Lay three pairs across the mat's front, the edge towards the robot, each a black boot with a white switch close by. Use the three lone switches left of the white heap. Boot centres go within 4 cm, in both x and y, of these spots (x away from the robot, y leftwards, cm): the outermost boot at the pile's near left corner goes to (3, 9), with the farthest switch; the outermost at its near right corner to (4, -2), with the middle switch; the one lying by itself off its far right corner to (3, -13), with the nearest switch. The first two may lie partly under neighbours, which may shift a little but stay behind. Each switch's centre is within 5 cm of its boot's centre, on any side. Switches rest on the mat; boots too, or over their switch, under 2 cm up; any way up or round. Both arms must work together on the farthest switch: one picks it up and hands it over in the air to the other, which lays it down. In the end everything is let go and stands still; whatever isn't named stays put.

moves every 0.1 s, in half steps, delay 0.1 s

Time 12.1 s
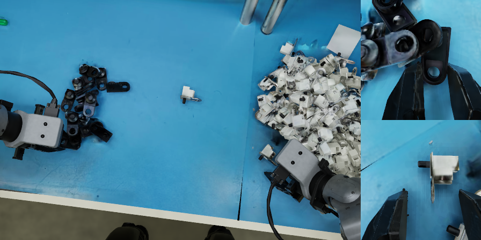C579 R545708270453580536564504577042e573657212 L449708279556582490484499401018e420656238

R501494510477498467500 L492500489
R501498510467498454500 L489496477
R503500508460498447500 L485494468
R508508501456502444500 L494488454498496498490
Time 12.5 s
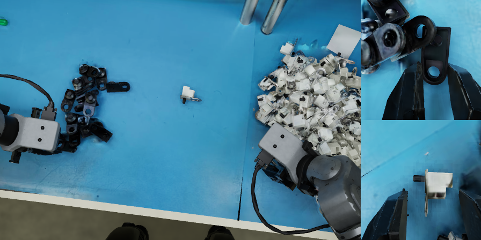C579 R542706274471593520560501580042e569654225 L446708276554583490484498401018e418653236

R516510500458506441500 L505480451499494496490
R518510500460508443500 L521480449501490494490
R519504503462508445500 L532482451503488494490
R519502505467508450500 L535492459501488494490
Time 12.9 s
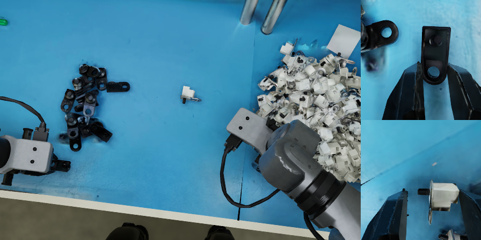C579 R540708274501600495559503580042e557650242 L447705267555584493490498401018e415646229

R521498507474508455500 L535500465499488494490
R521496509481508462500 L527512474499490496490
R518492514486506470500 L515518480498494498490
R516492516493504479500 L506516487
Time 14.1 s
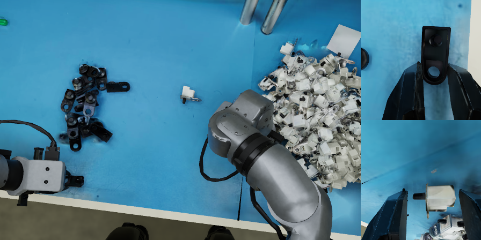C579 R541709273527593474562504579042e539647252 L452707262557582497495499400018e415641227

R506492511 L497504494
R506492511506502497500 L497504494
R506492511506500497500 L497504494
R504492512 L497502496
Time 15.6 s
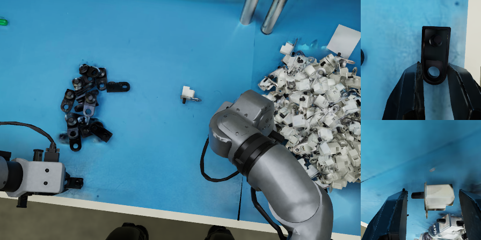C579 R541709273527593475562503579042e540647252 L451707261557582496496499400018e415641226

R504492512
R503492510
R503492510
R503494510
R503494510
R503494510
R501494508
R501494508
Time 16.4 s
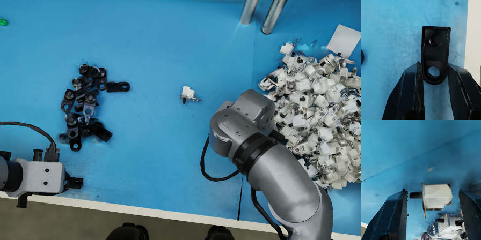C579 R541709274527593475562503578042e540647252 L451707261557582496496499400018e415641226

R501494508504500497460 L500500500500500500527
R501494508504500497460 L500500500500500500527
R503494508504500497469 L500500500500500500520
R503494508502500498470
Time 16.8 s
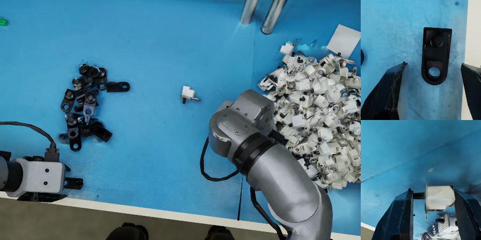C579 R541709274527593475562503578032e539647252 L451707261557582496496499400043e415641226

R503494508502500498470
R503494508
R503494508
R503492508
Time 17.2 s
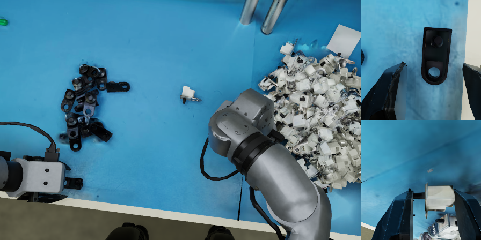C579 R541709274528593475562503578032e539647252 L451707261557582496496499400043e415641226

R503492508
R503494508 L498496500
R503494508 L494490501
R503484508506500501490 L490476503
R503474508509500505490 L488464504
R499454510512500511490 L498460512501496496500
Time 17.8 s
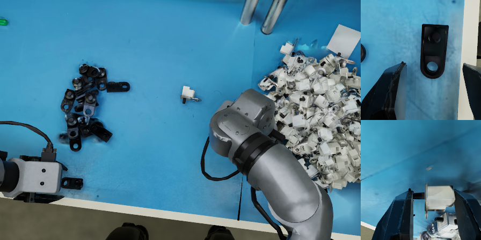C579 R542707274527593477562502579032e541645252 L449705261556583495495498400043e415639226

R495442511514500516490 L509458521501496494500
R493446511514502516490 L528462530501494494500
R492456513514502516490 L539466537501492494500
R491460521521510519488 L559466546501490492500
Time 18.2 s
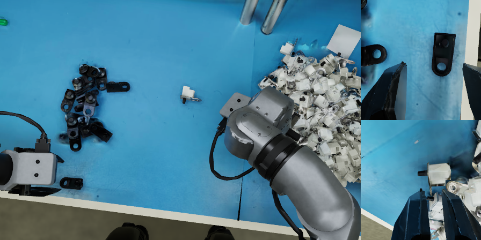C579 R543699276519597484563501578000e547640250 L452698265558581498498499400043e415638226

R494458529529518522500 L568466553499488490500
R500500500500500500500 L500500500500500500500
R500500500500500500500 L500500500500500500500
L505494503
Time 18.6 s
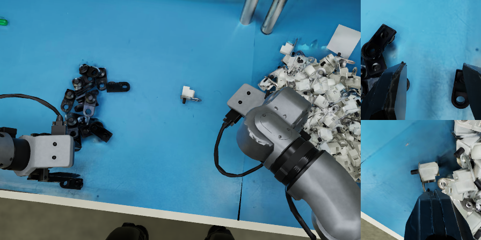C579 R542697277515598488565499576000e551639248 L456697267559581498501497400043e415641228

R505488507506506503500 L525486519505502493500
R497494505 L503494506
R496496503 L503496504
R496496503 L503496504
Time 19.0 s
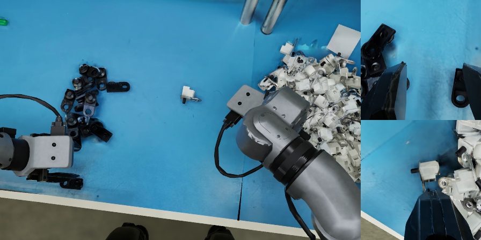C579 R544696278514598490566498575000e551639248 L459696269561579499501499400043e415642229

R496496503 L503494504
R496498503500500502540 L512492511
R496500503500500502540 L518492516502498498500
R496504501498498500530 L535488532
R498506500495496497511 L548484542504496497500
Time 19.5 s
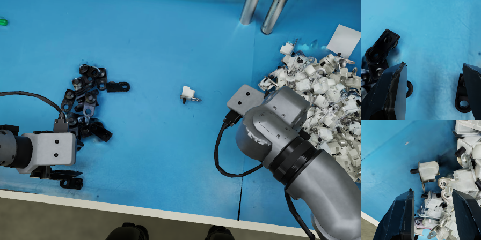C579 R543696278514598490566498575039e550639249 L461695272562578500502498400043e416645232

R498512498493494495500 L571482561504494497500
R498512500493494495500 L581486572502492498500
R498510502495492493500 L584496579500492498500
R503510504495492491500 L578508582498492500500
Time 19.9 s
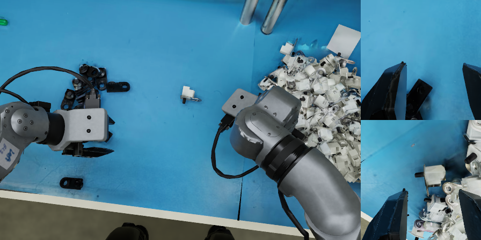C579 R543700277518597485563500578041e548640250 L477692283566575502503500400043e423653242

R503510506495492491500 L571516577
R503508506495494493500 L565518574
R503506506497494492500 L553516563502496502500
R505504505499496494500 L548512558
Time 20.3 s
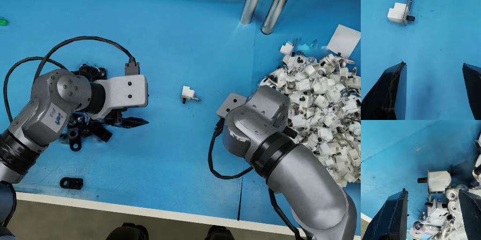C579 R542702276522596481559502581041e545641251 L491696295566575502505498400043e436658254

R503502508499496494500 L539506547
R503502506e484490504 L534500540
R503500506499498496500e486490504 L524496529
L521492519
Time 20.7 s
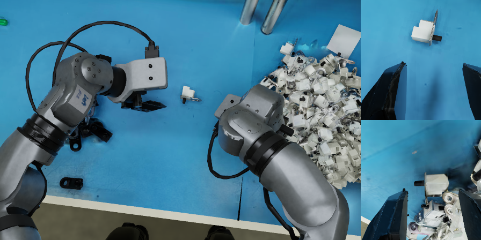C579 R543703277525595481557501582041e543642252 L496699302566575503507498400043e445659258

L514490510
R501496504 L511488507
R501496504 L513486504504504497500
R501496504 L512486502504504497500
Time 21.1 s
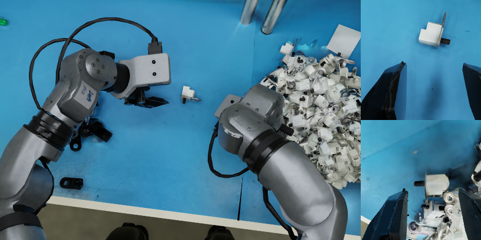C579 R543704277526595481557501582041e542641252 L496700303566575503507498400043e447659259

R501496504 L512484502504504497500
R501496504 L512484502506504497500
R500496502 L512484502506504497500
R500496502 L512484502504504497500
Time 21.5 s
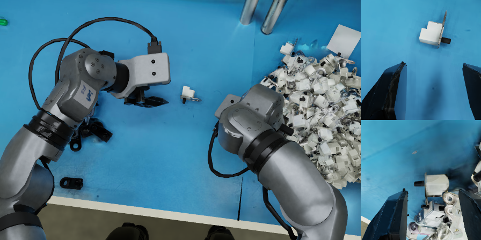C579 R543704277526595481557501582041e542641252 L496700303566575503507498400043e447659259

L514484502504504497500
L512484502
R500496502 L514484502504504497500
L514484502504504497500
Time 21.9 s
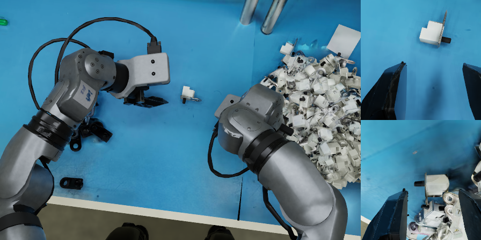C579 R543703277526595481557501582041e542641252 L496700303566575503507498400043e447659259

L512484502506504497500
L514484502506504497500
L514484502506504497500
L514484502
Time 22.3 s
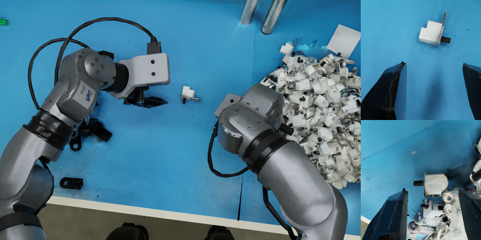C579 R543703277526595481557501582041e542641252 L496700303566575503507498400043e447659259

L514484502
L514484502
L512484502
L512484502
L510486503
L510486503
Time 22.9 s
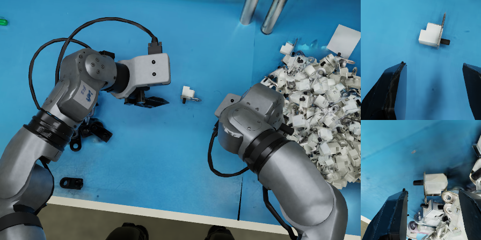C579 R543703277526595481557501582041e542641252 L496699303566575503506498400043e447659259

L510486503
L510486503
L510486503
R502506498 L516492502504504499500
R504510497 L520502501
R503516495 L528518500500506500500
R505524493 L533530502500508502500
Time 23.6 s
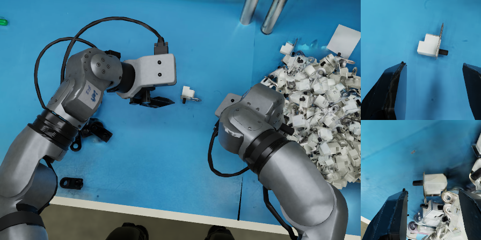C579 R543704277526595481557501582041e542641252 L500699302567574502504499400043e450660259

R507526491498498500500 L531534502500506502500
R511528488 L523532505
R513524490 L513524504
R509516495 L509516505
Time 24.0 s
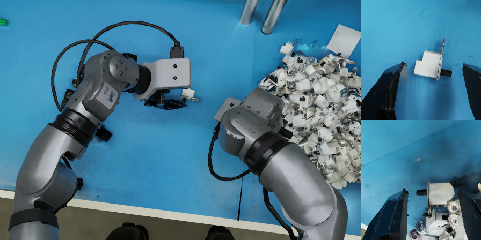C579 R543707276525595481556502583041e543643251 L506705302567574500501498400043e455661260

R510512497 L503508504
R510510497 L502504500
R510508497
R510508497
